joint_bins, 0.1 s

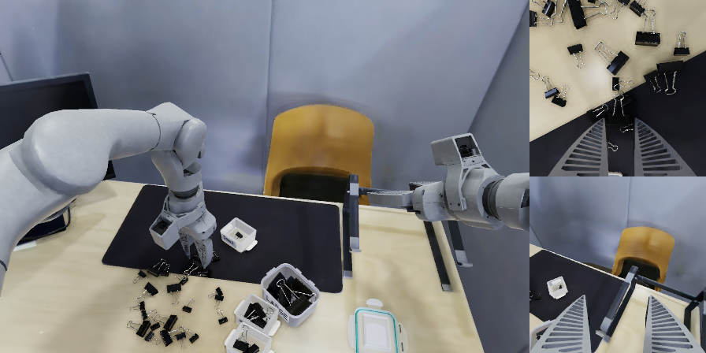R joints -49 -73 -14 -123 113 -64 -32, 595 -211 290, 70 32 -64, 42 -91 0, 88. L joints -19 15 141 -54 62 -59 13, 588 201 25, 4 -3 -100, 49 87 -1, 39. Camera 20 12 800, 76 5 -65, 9 -100 3

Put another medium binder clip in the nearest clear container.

128 128 128 128 128 128 128 192 128 128 128 128 128 128 128 81
